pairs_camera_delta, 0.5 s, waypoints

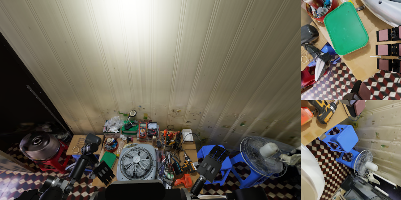R 425 466 1099, -5 -42 90, 100 -3 4, 117, tips -37 85 167, 68 210 227, 66 238 202, 64 257 170. L -440 659 1282, -45 89 4, -64 -29 -71, 64, tips -26 -97 157, -18 -162 173, -25 -183 148, -25 -201 120. Camera 1521, -1 -69 -73

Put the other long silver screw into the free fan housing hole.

R: thumb thumb_x=-1 thumb_y=+0 thumb_z=+0 index index_x=+0 index_y=+0 index_z=+0 middle middle_x=-1 middle_y=+0 middle_z=+0 ring ring_x=+0 ring_y=+0 ring_z=+0 | L: position x=-2 y=-12 z=-9 rotation rx=-3.5 ry=-9.1 rz=-18.9 grip=-1 thumb thumb_x=+0 thumb_y=+0 thumb_z=+0 index index_x=+0 index_y=+0 index_z=+0 middle middle_x=+0 middle_y=+0 middle_z=+0 ring ring_x=+0 ring_y=+0 ring_z=+0
